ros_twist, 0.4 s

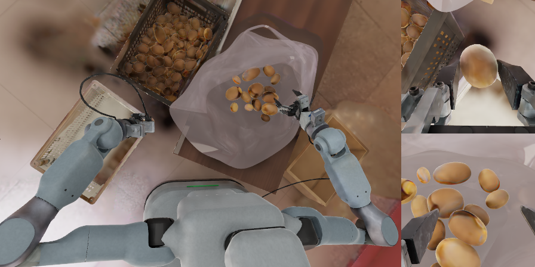R 462 -326 417, 67 23 -71, 40 -92 8, 89. L 349 248 374, 15 -40 -91, -99 -2 -15, 39. Camera 308 200 1468, -1 -15 -99, -2 -99 15

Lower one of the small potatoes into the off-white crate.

right_twist: {linear: {x: -0.001, y: 0.004, z: -0.040}, angular: {x: -0.15, y: 0.34, z: 0.13}}
right_gripper: {position: 0.088}
left_twist: {linear: {x: -0.032, y: 0.211, z: -0.180}, angular: {x: 0.01, y: 0.00, z: 0.00}}
left_gripper: {position: 0.000}
